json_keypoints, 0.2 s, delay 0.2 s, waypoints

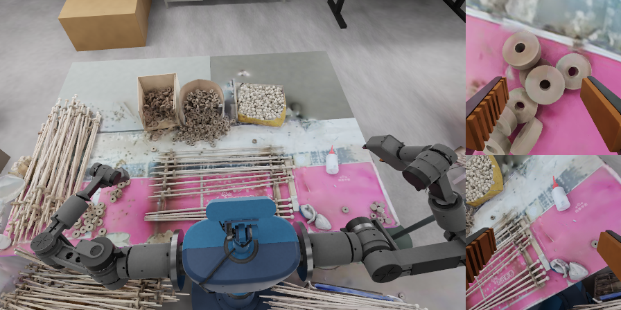R 296 -486 452, 57 -1 -82, -53 -77 -35, 68. L 464 565 47, 31 10 -95, 31 -95 0, 48. Camera -179 25 1212, 55 -3 -84, -6 -100 -1
{"right": {"points": [228.0, -484.1, 550.1, 319.6, -451.8, 467.1, 273.1, -519.7, 435.9]}, "left": {"points": [426.3, 553.0, 160.6, 474.1, 532.8, 47.2, 453.0, 597.8, 47.3]}}

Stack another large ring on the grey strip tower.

{"right": {"points": [228.1, -484.2, 550.2, 319.7, -451.8, 467.2, 273.2, -519.6, 436.0]}, "left": {"points": [424.7, 553.8, 137.5, 472.2, 532.9, 24.0, 451.9, 598.0, 24.0]}}
